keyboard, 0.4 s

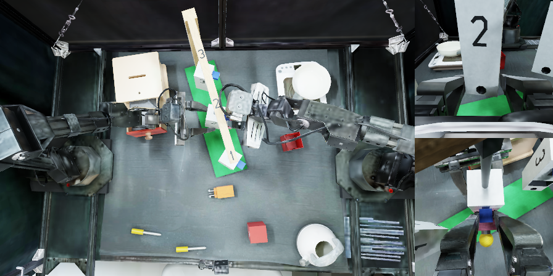R 21 649 128, -71 70 12, 20 2 98, 18. L -25 713 135, 98 17 -1, -1 0 -100, 43. Camera 851, -5 99 11, 100 5 0

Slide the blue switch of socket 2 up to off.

R> a1 r37 w1 i1 j2 x13 L> s2 x11
